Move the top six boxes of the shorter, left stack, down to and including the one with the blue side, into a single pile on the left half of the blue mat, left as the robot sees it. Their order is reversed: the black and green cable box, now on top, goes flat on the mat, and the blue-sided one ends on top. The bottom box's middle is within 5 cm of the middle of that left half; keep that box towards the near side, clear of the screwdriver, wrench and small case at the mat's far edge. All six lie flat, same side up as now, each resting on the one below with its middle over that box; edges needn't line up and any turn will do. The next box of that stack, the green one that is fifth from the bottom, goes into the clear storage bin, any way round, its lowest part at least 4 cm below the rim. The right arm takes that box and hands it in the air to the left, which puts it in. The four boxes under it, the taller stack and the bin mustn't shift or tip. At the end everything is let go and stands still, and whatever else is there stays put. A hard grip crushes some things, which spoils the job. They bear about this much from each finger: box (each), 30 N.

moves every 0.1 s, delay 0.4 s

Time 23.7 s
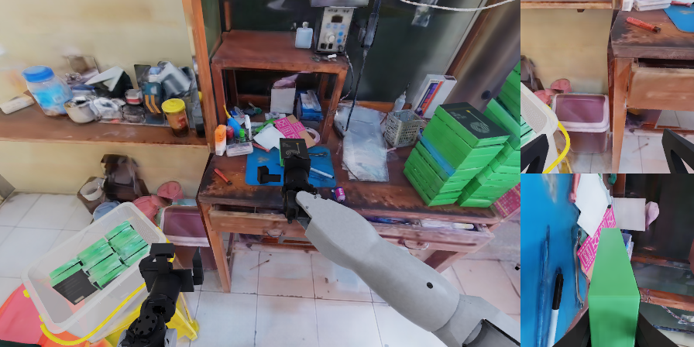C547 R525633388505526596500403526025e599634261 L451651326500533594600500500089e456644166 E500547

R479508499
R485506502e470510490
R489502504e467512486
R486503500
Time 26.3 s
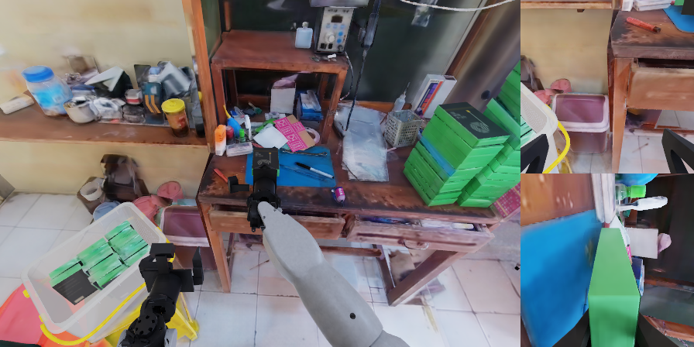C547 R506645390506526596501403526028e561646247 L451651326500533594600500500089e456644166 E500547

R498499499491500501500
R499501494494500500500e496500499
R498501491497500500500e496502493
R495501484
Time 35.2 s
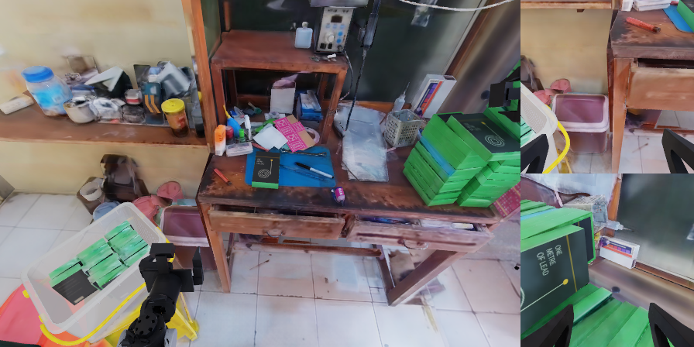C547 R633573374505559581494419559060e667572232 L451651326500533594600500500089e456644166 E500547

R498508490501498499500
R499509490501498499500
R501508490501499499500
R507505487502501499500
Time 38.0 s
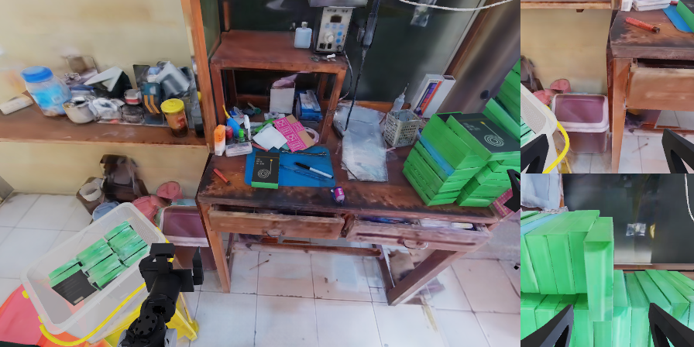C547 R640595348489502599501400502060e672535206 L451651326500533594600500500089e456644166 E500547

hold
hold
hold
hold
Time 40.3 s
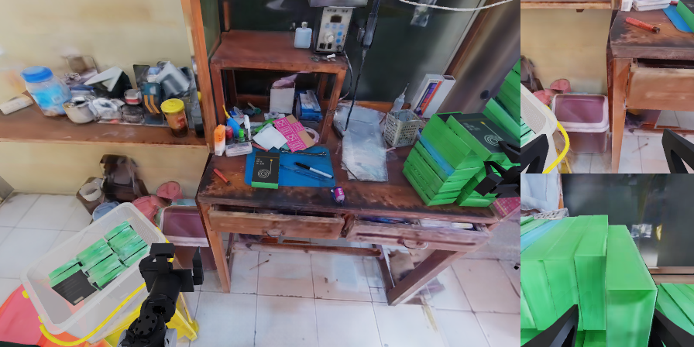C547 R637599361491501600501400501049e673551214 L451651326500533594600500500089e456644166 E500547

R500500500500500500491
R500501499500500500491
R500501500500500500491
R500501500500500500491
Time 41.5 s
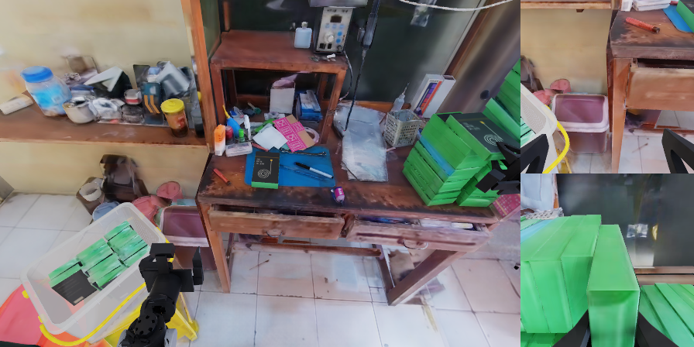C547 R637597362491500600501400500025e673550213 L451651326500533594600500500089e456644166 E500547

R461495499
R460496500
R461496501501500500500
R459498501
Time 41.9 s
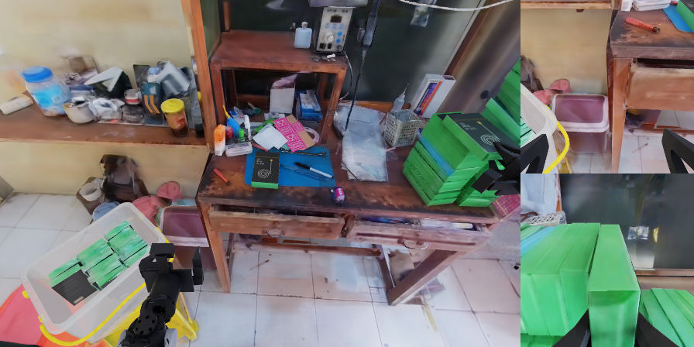C547 R631596360493502600500400502025e673550213 L451651326500533594600500500089e456644166 E500547

R470496501
R472500504
R470503507501501500500
R462505509500501501500
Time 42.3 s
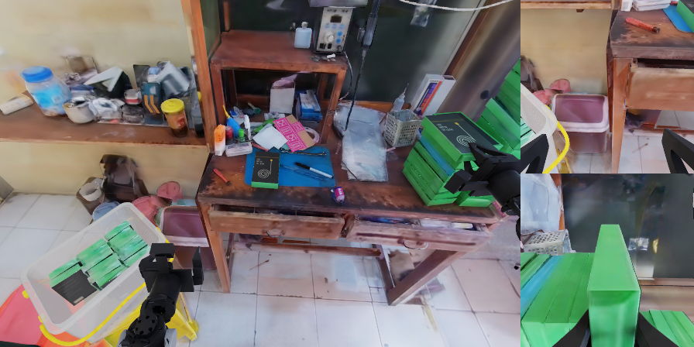C547 R617596360493503600500400503025e672556217 L451651326500533594600500500089e456644166 E500547

R471503506
R473502506501500502500
R472505509
R464509512501501501500e482546520
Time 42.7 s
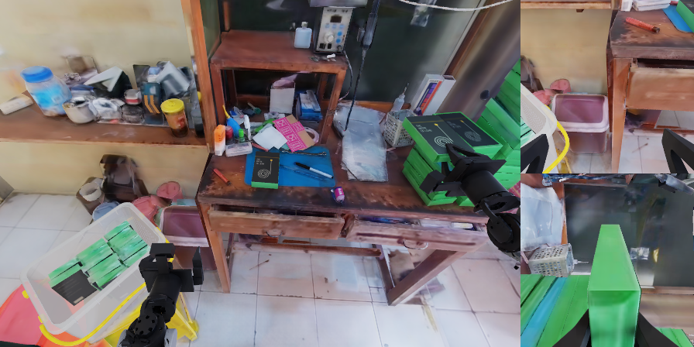C547 R606598361494504600499400504025e671565221 L451651326500533594600500500089e456644166 E500547

R472506508e486535514
R474509507500501501500
R473513508499502500500
R465511512499502501500
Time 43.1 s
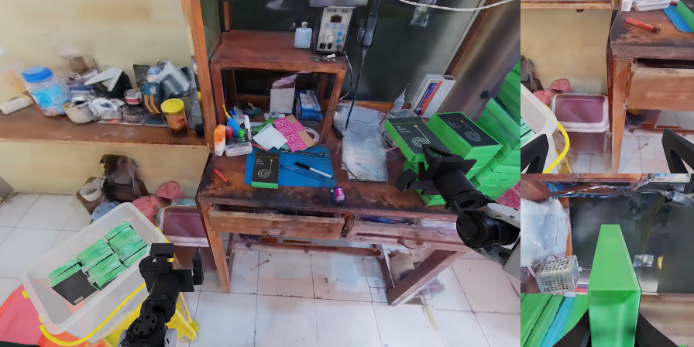C547 R595601364495504600499400504025e667577227 L451651326500533594600500500089e456644166 E500547

R473501509
R475500509
R473504510501501500500e479529516
R465506512500502501500e472535520
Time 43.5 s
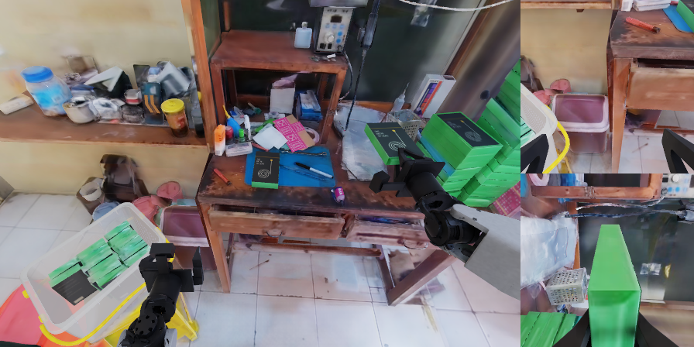C547 R585607367497507600499400507025e661590234 L451651326500533594600500500089e456644166 E500547

R472506507
R473507507
R474509510500501500500
R468507514500502500500
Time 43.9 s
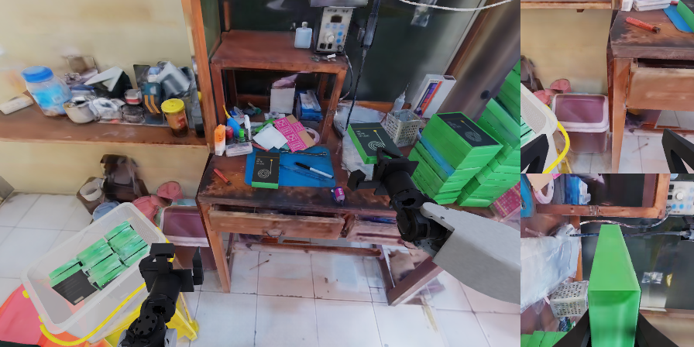C547 R574609371498507600499400507025e654599240 L451651326500533594600500500089e456644166 E500547

R474500509e474525511
R474500509502501501500e472527507
R471508508501502501500
R463521508497501501500
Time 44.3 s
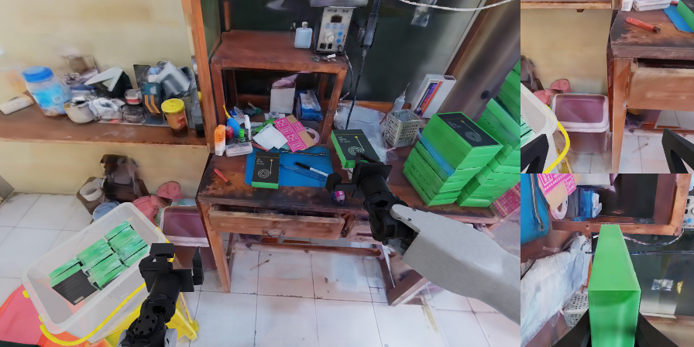C547 R564617374500511599500401511025e645608246 L451651326500533594600500500089e456644166 E500547

R473508507e472522507
R476498510e470523505
R474503511502502501500
R463516509498501501500
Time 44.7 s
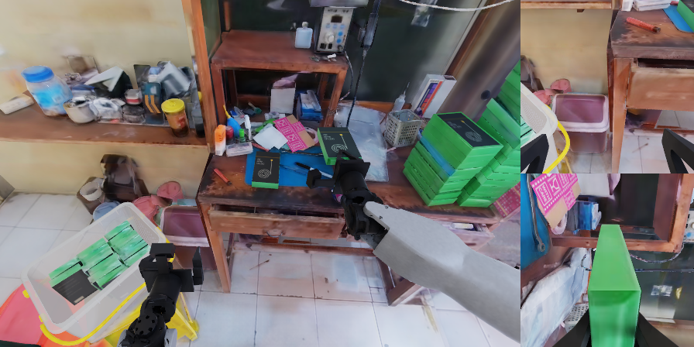C547 R553620377502511599500401511025e635617251 L451651326500533594600500500089e456644166 E500547

R472509506e467521503
R476500509501501501500e464523500
R474503511502502501500
R462518508498501500500
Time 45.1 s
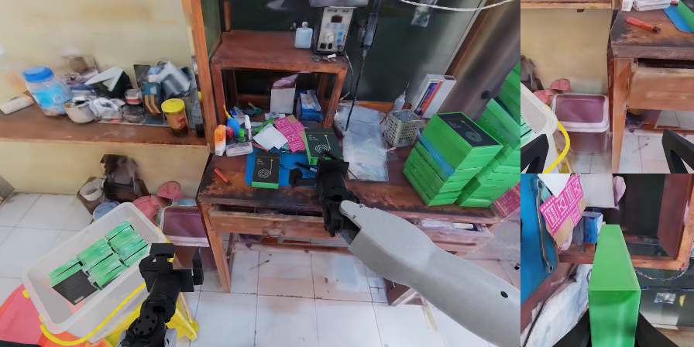C547 R543623381503512599500401512025e624624255 L451651326500533594600500500089e456644166 E500547

R472510505e464517500
R475500507e461519496
R472501507502502502500
R461517503
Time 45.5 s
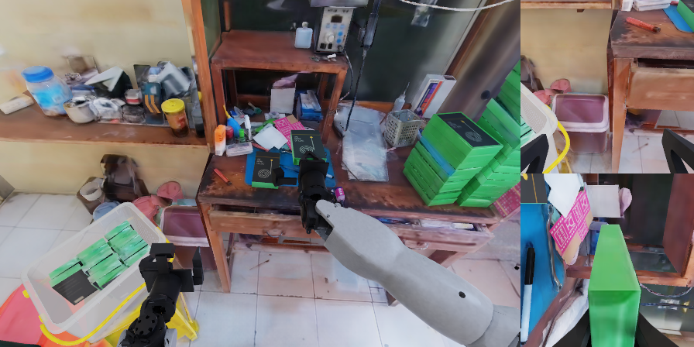C547 R533628384505513599500401513025e611631257 L451651326500533594600500500089e456644166 E500547

R471509502e463514494
R478502503e463515489
R482501503
R476508498
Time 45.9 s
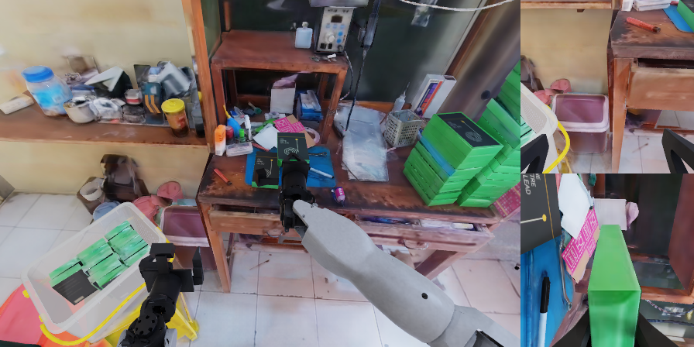C547 R523631387506514599501401514025e597637257 L451651326500533594600500500089e456644166 E500547

R482506500e470510489
R487500501e468512485
R487503498
R487505497
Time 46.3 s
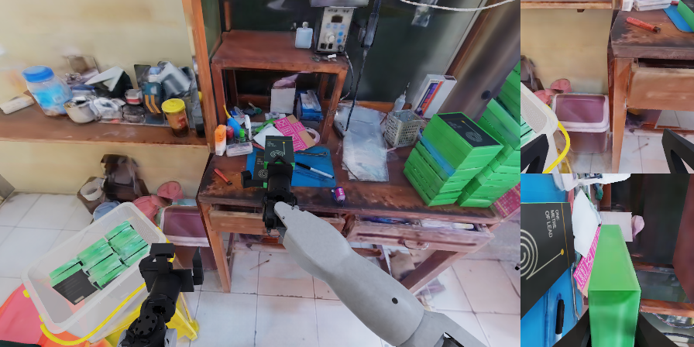C547 R514634388507515599502401515025e585641256 L451651326500533594600500500089e456644166 E500547

R493502500e478507488
R494499501e472508484
R491501499
R484505496
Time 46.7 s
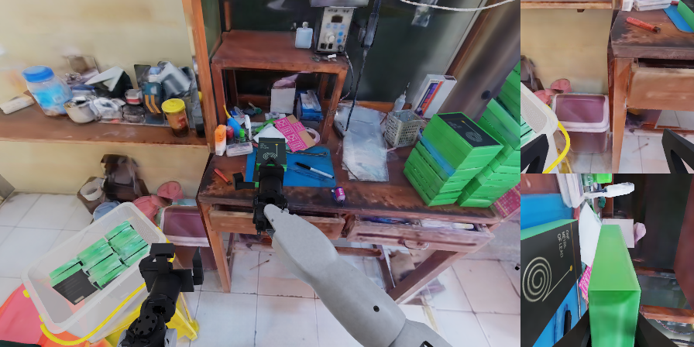C547 R509636388506515599502401515025e575644252 L451651326500533594600500500089e456644166 E500547

R491502499e478504489
R497498501e482503490
R498499499
R495500497
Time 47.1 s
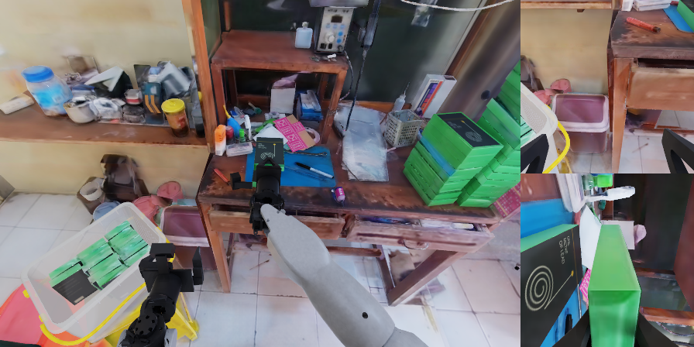C547 R507636388507514599502401514025e568646248 L451651326500533594600500500089e456644166 E500547

R500498500
R501498500
R500498500
R500498500
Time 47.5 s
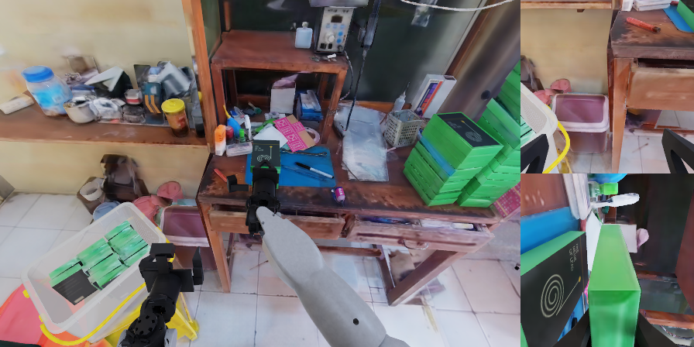C547 R505638388506515599501401515025e563647246 L451651326500533594600500500089e456644166 E500547

hold
hold
R501503501500501500500
R502507501500502499500
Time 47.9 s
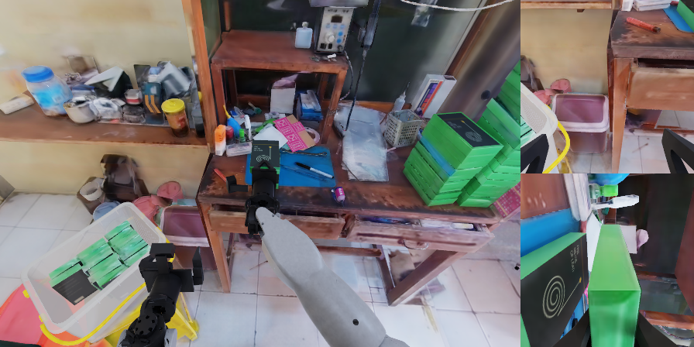C547 R505638388506514599501401514025e563647246 L451651326500533594600500500089e456644166 E500547

R502510501499503499500
R501513501499503500500e479502490
R500509500500503500500e476503488
R497511497499503501500
R492504498494500501518
R497494502490500501518
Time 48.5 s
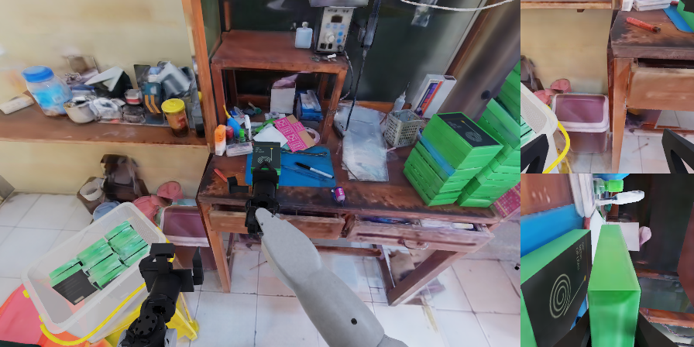C547 R506640389509514599501401514025e562647245 L451651326500533594600500500089e456644166 E500547

R500491503489500501526e493496508
R501488504490500502516e491496509
R498496498491500502508
R495502493491500501500
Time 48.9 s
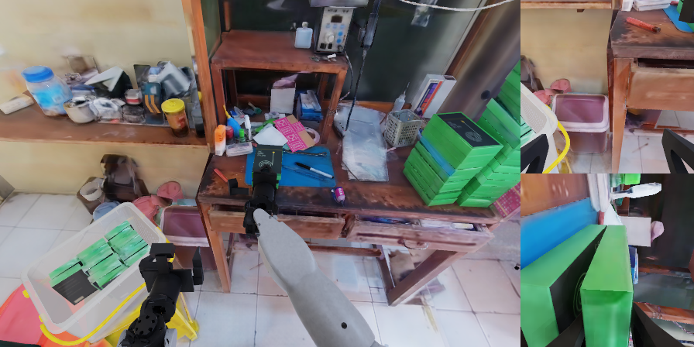C547 R506644389512521597502402521036e556647243 L451651326500533594600500500089e456644166 E500547

R495502488495500500500
R496499486
R497499484
R498503482e495505482
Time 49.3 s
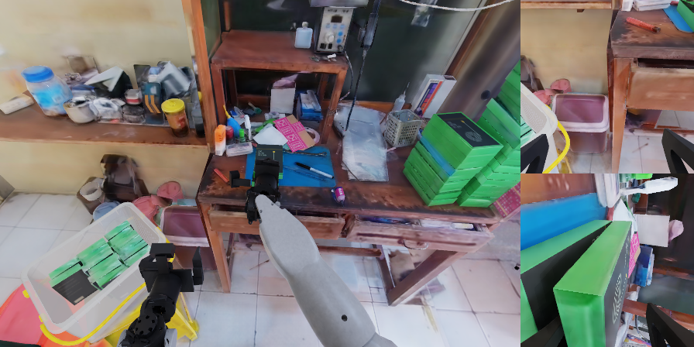C547 R508643389512535593504406535056e555646246 L451651326500533594600500500089e456644166 E500547

R499504483e494505481
R496504482
R505494485
R518485488
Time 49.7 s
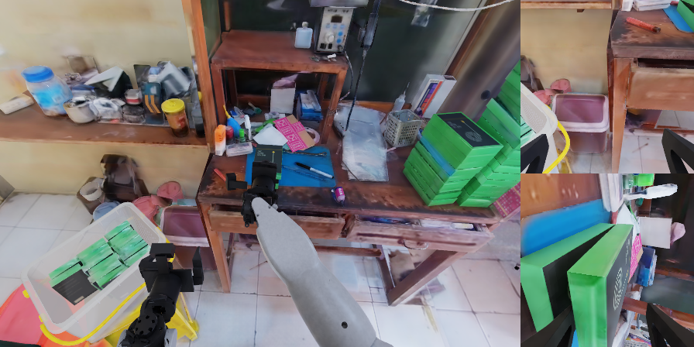C547 R506641384512537592504407536056e555647244 L451651326500533594600500500089e456644166 E500547

R533475493498500500500
R545473496496500499500e522502500
R545474502496501498500e518499506
R536479505495501499500
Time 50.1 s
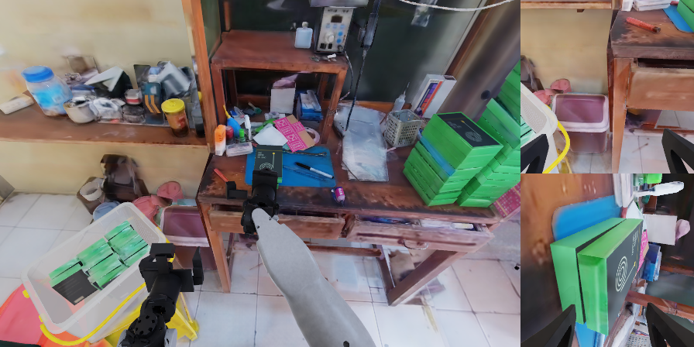C547 R506641378511538592504408538056e555649238 L451651326500533594600500500089e456644166 E500547

R527483507493499499500
R530481509493499498500
R534479510494500498500
R534478510495501499500
